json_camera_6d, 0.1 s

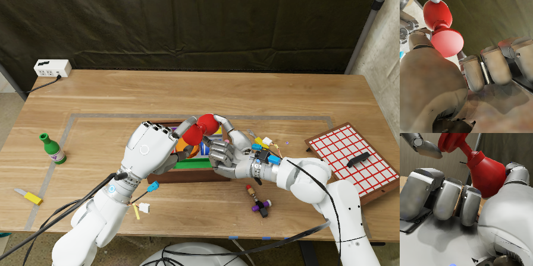R 20 -20 758, -67 -72 -18, 69 -51 -51, 51, tips -69 -134 229, -67 -200 230, -31 -147 129, -10 -149 125, 9 -156 118. L -26 4 696, 44 -31 84, 13 -91 -40, 54, tips -56 134 220, -58 203 221, -20 149 122, 1 151 118, 20 157 110. Camera 889, 0 -59 -80
{"right": {"position": [0.020, -0.020, 0.758], "rotation": [-0.273, 0.473, -0.838, 0.688, -0.513, -0.514], "gripper": 0.051, "thumb": [-0.069, -0.134, 0.229], "index": [-0.067, -0.200, 0.230], "middle": [-0.031, -0.147, 0.129], "ring": [-0.010, -0.149, 0.125], "little": [0.009, -0.156, 0.118]}, "left": {"position": [-0.026, 0.004, 0.696], "rotation": [-0.888, -0.285, 0.361, 0.130, -0.908, -0.399], "gripper": 0.054, "thumb": [-0.056, 0.134, 0.220], "index": [-0.058, 0.203, 0.221], "middle": [-0.020, 0.149, 0.122], "ring": [0.001, 0.151, 0.118], "little": [0.020, 0.157, 0.110]}}

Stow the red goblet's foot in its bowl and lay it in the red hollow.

{"right": {"position": [0.020, -0.020, 0.759], "rotation": [-0.274, 0.473, -0.837, 0.687, -0.513, -0.514], "gripper": 0.005, "thumb": [-0.069, -0.134, 0.229], "index": [-0.067, -0.201, 0.230], "middle": [-0.031, -0.147, 0.130], "ring": [-0.010, -0.149, 0.125], "little": [0.009, -0.156, 0.117]}, "left": {"position": [-0.029, 0.007, 0.691], "rotation": [-0.888, -0.286, 0.359, 0.131, -0.908, -0.398], "gripper": 0.011, "thumb": [-0.056, 0.133, 0.220], "index": [-0.058, 0.203, 0.221], "middle": [-0.020, 0.150, 0.122], "ring": [0.001, 0.151, 0.118], "little": [0.020, 0.157, 0.110]}}
